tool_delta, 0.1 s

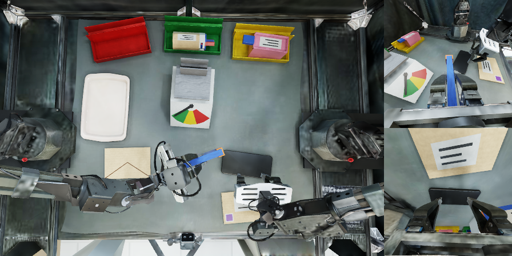R 197 660 -105, -2 97 24, -100 -3 2, 65. L 38 594 -46, 85 43 31, 34 -1 -94, 17. Camera 705, 2 100 7, 100 -2 0

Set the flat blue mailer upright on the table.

R517508498498498493501 L496503504500499501483
